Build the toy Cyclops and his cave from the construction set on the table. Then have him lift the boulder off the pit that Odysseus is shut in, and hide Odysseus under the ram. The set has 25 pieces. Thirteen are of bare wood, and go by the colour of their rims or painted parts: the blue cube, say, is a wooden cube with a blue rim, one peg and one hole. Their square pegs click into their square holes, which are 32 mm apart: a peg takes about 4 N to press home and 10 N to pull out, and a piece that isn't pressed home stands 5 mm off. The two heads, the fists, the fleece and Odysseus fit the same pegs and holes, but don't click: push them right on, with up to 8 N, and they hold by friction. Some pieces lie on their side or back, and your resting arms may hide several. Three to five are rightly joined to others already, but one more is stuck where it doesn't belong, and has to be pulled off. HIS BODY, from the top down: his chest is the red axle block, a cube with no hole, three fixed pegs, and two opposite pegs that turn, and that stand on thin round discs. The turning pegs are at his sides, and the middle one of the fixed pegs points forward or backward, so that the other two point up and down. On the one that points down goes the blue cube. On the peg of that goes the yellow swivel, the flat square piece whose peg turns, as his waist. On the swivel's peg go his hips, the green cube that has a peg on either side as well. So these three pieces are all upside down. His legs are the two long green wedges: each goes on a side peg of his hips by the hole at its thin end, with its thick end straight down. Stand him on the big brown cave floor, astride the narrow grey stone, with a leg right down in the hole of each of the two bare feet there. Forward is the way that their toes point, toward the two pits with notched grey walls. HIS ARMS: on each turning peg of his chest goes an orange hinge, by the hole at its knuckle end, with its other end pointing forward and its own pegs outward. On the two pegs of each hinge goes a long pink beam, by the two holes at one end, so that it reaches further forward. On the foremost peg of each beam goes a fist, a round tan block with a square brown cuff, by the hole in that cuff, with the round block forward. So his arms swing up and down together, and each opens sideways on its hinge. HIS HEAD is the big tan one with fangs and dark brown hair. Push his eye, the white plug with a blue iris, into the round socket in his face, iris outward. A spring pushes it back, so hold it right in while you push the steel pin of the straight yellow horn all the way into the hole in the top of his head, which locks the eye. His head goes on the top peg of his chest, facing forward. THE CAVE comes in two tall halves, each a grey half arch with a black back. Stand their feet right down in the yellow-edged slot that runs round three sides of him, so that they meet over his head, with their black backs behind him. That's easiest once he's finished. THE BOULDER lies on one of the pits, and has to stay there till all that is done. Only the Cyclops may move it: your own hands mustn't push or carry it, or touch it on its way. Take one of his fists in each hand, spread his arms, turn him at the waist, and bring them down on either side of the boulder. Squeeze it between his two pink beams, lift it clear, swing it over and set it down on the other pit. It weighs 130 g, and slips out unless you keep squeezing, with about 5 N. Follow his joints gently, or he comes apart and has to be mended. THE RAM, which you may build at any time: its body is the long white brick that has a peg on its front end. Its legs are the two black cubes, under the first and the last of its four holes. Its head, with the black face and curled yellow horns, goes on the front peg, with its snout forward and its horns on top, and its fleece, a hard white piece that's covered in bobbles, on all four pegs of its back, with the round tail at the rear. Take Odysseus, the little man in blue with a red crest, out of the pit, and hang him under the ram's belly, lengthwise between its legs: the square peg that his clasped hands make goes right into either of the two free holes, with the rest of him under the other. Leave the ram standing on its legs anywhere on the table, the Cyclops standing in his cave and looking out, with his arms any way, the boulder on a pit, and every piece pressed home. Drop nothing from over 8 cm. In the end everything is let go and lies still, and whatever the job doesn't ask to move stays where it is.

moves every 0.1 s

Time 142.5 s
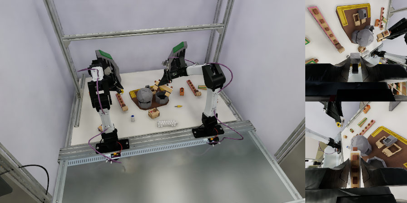C543 R508704510404527489508561579031 L447702496558568545575434504030

R498487497507498504490 L508507504499501497490
R498488498506498504490 L507507503499501497490
R498492499504499503490 L506506503499501497490
R499497500 L506506503499501497490
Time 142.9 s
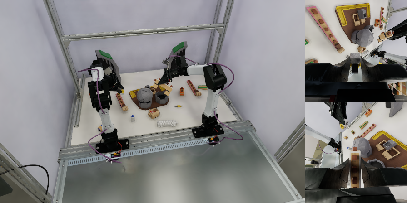C543 R508700509404524489505556583031 L448702496558568545575433504030

L505506503499501497490
L505506503
L505506503
L505506503
L505506503
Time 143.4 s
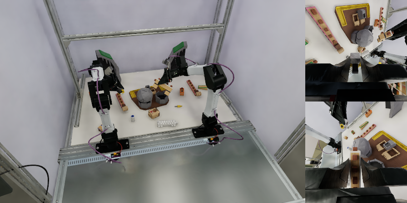C543 R508700509403524489504556583031 L448702497559567545574433503030

L505506502
L503505502
L502505502
L500504502
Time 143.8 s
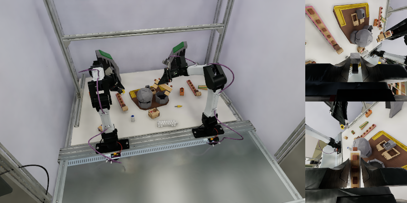C543 R508700509403524489504556583031 L449703497560567544573432503030

L500504501
L500504501
L500504501
L500504501
L500504501
L500504501
L500503501
hold
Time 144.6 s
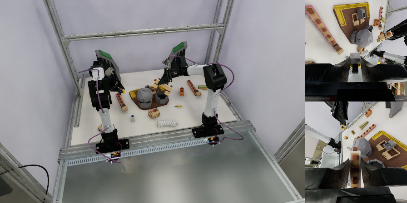C543 R508700509403524489504556583031 L449704497560567544573432504030

hold
R499500503508498502490 L506496499501499498490
R498499505515497504490 L511492499502498496490
R497497507522495506490 L515489499503497494490
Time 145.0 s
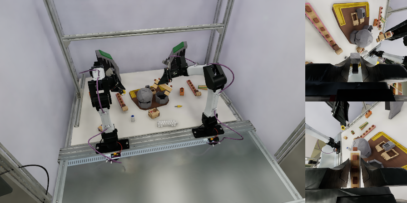C543 R508700509403523489503552585031 L451705497562566543571430505030

R496496508527494507490 L517483499505497493490
R496492508530494508490 L516478500507497493490
R496491508532493508490 L516477501507496493490
R497489507532493509490 L516479501507496493490
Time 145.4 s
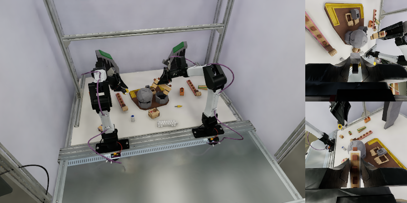C543 R507701511403520490497532595031 L456701497565560547566425505030

R497486508533493509490 L515481501506496493490
R497485507534494509490 L515481501506496494490
R497484507534494509490 L514481502506496494490
R497483507534495509490 L513481502506496494490
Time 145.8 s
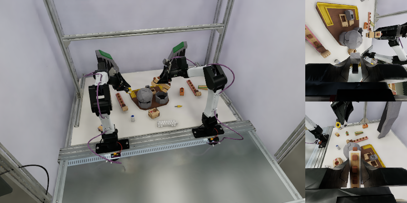C543 R506699513402516489490506599031 L460698496567555551561421505030

R496482507534495509490 L513481502506496494490
R497483507534495509490 L512481502506496494490
R497482506534495509490 L512481502507496494490
R497481506534495509490 L512481502507496495490
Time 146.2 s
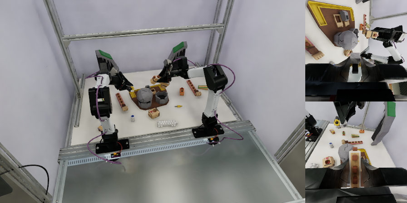C543 R505697514401512489486479597031 L465696496568549554556417505030

R497480506534496509490 L512481503507496495490
R497479505534496509490 L512480503507496495490
R498479504534497509490 L511481504507496495490
R498479504534497509490 L511482504507495495490
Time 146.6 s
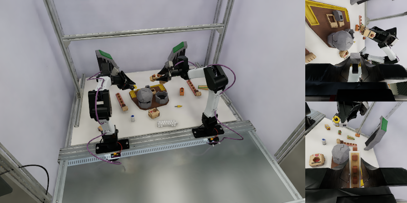C543 R505693515401507487485453587031 L469692496570544556550414504030

R499478503534497509490 L510482504507495495490
R499478503534498509490 L510482505507494495490
R499478502534498509490 L509481506507494496490
R499477502534498509490 L509481507507493496490
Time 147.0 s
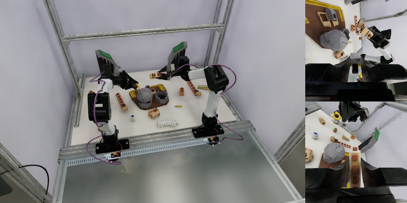C543 R504689516401504485487431571031 L474690495573537558544410502030

R499477502534499509490 L509481507508492496490
R500477501534499510490 L509482507508491496490
R501477500534500510490 L508481508508491495490
R501476499534500510490 L508479510508491495490
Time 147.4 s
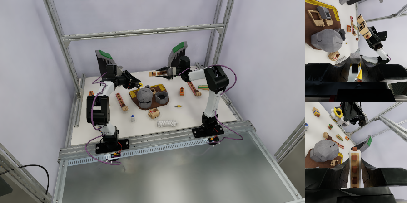C543 R504686515401500483492414550031 L479687494573532560539408501030

R501475499534500510490 L508478510508490495490
R502474497534501510490 L509478510509490494490
R502475497534501510490 L509477509509490494490
R503477496533502509490 L509476510509490493490
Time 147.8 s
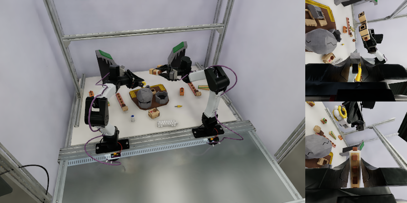C543 R504681514402497480499403525031 L484684494573526563533406500030

R503476496533502510490 L508475510509489493490
R503477495533502510490 L508475510509489493490
R503478495532503510490 L507474510509489493490
R503480496529504509490 L507474511510489493490
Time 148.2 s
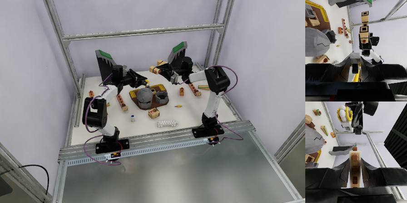C543 R505676512403494478506400498031 L489681495573520566528404499030

R503482497525505509490 L506475512509489493490
R501486500516507509490 L505477512509490493490
R499490504507509508490 L504476513508490493490
R496494507498512508490 L503478514508490494490
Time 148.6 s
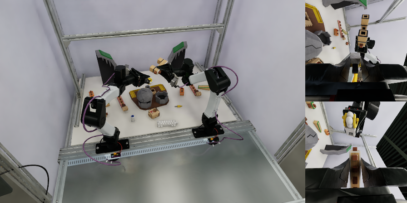C543 R505674509403491477513402484031 L493678495572514568522403497030

R494496511492513507490 L503481514507491495490
R496496513491512506490 L500485514506492496490
R497495513493511505490 L498487514506492497490
R497495512494510504490 L497487513506492497490
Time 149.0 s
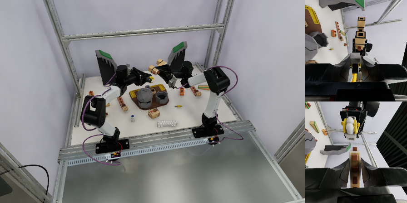C543 R503674508403486482516402490031 L495676497571511570520402496030

R496497509494510503490 L498487512506493498490
R495497507495509503490 L498488512505493498490
R496496507496509503490 L498488512505493498490
R499495510497509503490 L496487511505493498490
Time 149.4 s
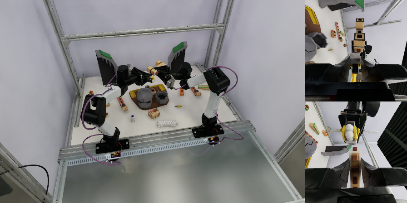C543 R501674506402485484516402493031 L496677498570511570519402496030

R501495512498508502490 L496486510506494498490
R503495512498508502490 L494485509506494499490
R503495512499507502490 L495486509506494499490
R503495511499507502490 L494486509506494499490
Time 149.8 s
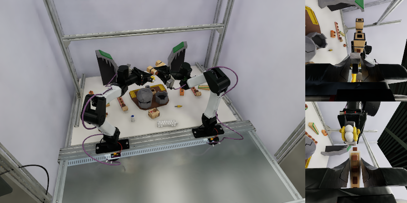C543 R500674506402485486516402493031 L497676498570510570519402496030

R502496511499507502490 L494486509506494499490
R502496511498507502490 L494486509506494499490
R502496511499506502490 L494486509506494499490
R502496511499506502490 L494486509506494499490
R502496510499506502490 L495487508505494499490
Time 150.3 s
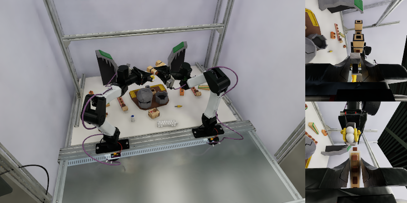C543 R500674507402484486516402494031 L496676499569509572518402495030

R502496510499506502490 L496489506504496499490
R502496510499506502490 L498491504503497499490
R502496510499506502490 L499492502
R502496510499506502490 L499493501
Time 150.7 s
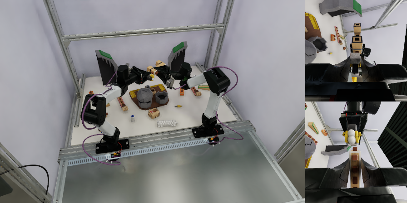C543 R500674507402484487517402494031 L495675500566508574518402494030

R502496509500506502490 L500494500
R502496508500505501490 L500494500
R502496508500505501490 L500494500
R502496507500504501490 L500494500
R502497507500504501490 L500494499
R502497508500505501490 L500494499
R502497507500504501490 L500494499
R502497507500504501490 L500494499
R502497507500504501490 L500494500
R502497507500504501490 L500494499
R502497507500504501490 L500495499
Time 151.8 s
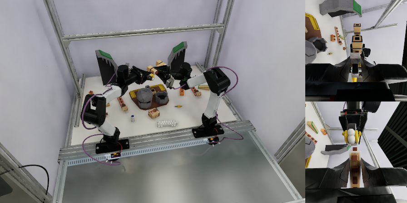C543 R500674508402484488517402495031 L495674500566507575518402493030

R502497507500504501490 L500495499
R501497506500503501490 L500494499
R501498504 L500495499
R500498502 L500494499
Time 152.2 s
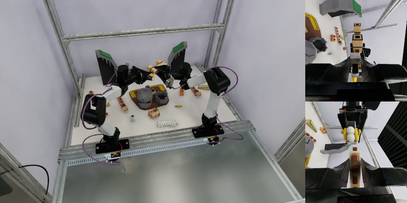C543 R500674509402483490517402495031 L495674500566507575518402493030

R501498502 L500494499
R500498502 L500495499
R501498502 L500495499
R500498501 L500495499
R500498501 L500494499
R500498501 L500495499
R501498502 L500494499
R501498502 L500495499
R500498501 L500495499
R500498501 L500495499
L500495499
R500498501 L500495499
L500495499
L500495499
R500498501 L500495500
R501498501 L500496500
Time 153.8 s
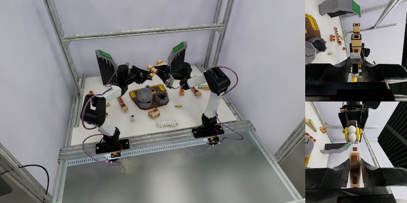C543 R500674509402483491517402495031 L495673500566506575518402492030

R500498501
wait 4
R498499499
R496499498501501500490
R495500497
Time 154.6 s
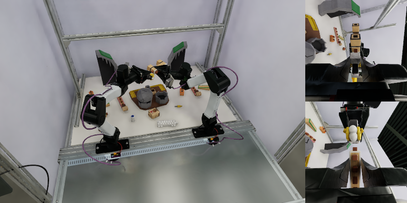C543 R500674509402483492517402495031 L495673500566506575518402492030

R493501496501502500490
R494500496
R497501498
R499501499
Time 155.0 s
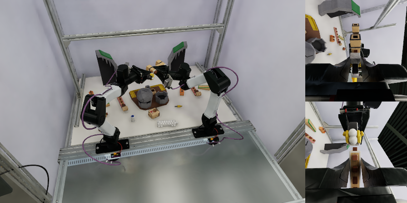C543 R499673508402483493518402495031 L495673500566506575518402492030

hold
R499502499
R499502498
R499502498
R499502498
R499502498
R499502498
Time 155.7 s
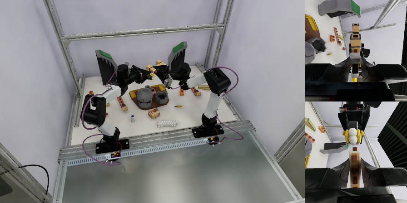C543 R499673509402483494518402495031 L495673500566506575518402492030

R499502498
R499502498
R499502498
R500502499
